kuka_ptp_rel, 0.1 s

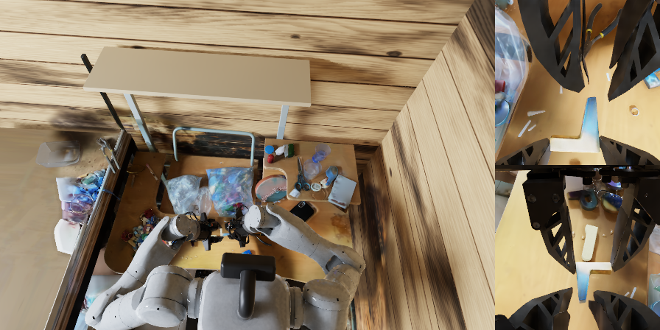R joints -54 -62 30 -115 -12 50 64, 297 83 105, 2 53 -85, 97 20 15, 19. L joints 106 -43 -83 -125 7 32 -59, 303 129 71, 25 -56 -79, -96 -26 -12, 35. Camera -99 -3 1283, 52 3 -85, 8 -100 1

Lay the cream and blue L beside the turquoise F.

R: PTP_REL {A1 -0.44, A2 -0.04, A3 -0.10, A4 -0.08, A5 -0.49, A6 0.11, A7 -0.58}
R: GRIP(17.7)
L: GRIP(28.1)
